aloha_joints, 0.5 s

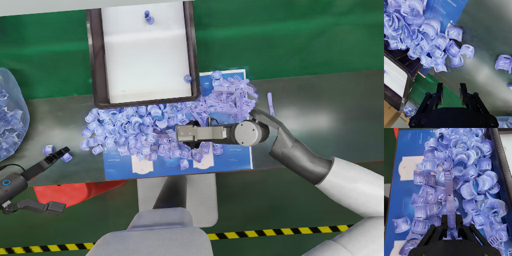R joints 68 67 -98 -118 43 18 33, 287 -75 106, 2 71 -71, 100 -3 0, 14. L joints -61 115 94 -135 42 -22 -23, 260 312 126, 41 -30 -86, -39 79 -47, 28. Camera 305 -104 774, 0 -1 -100, -8 -100 1
[-1.060, 2.010, 1.641, -2.353, 0.739, -0.383, -0.400, 0.39, 1.180, 1.175, -1.711, -2.059, 0.747, 0.307, 0.567, 0.19]

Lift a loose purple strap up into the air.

[-1.130, 1.697, 1.491, -2.292, -0.040, -0.140, -0.849, 0.38, 1.171, 1.010, -1.645, -2.059, 0.809, 0.447, 0.496, 0.10]
